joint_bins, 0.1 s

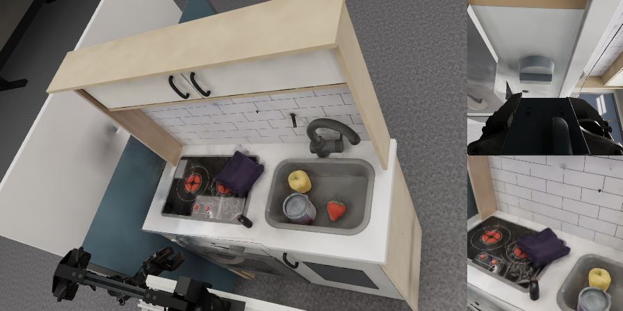R joints 88 63 14 -46 98 77, 130 186 -45, 69 -72 0, 1 1 100, 47. Camera -29 -501 767, 42 53 -74, 22 -85 -48

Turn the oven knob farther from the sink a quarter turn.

128 114 135 129 127 128 245
